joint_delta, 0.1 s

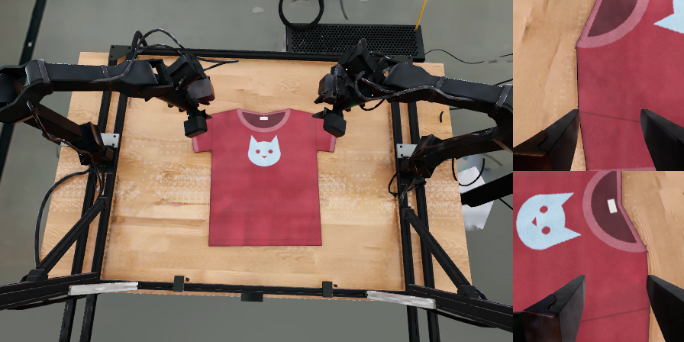R joints -31 75 47 -28 -15 -17, 130 -161 134, 5 60 -80, 99 -15 -5, 40. L joints 25 84 50 -27 5 12, 130 149 99, 11 -46 -88, -98 -22 -1, 40. Camera -253 -2 913, 25 0 -97, 4 -100 1

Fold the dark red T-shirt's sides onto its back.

R502556546464522494500 L502545545466494499499
